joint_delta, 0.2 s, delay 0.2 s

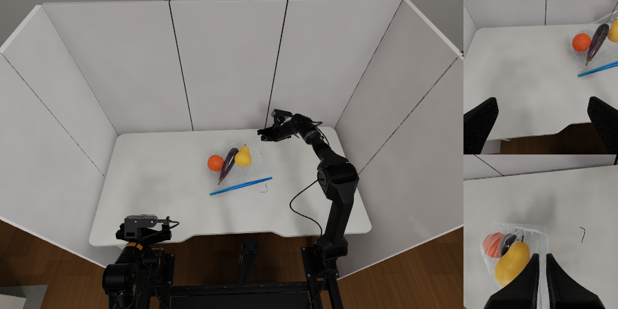R joints 10 111 -94 29 51 -9, 474 -139 208, 36 47 -81, 19 -88 -43, 7. L joints -1 -1 -30 -4 67 4, 101 288 265, 84 -7 -54, -8 -100 2, 100. Camera -197 43 1056, 57 -3 -82, -5 -100 1

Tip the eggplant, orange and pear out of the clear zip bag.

R574410511344483621493
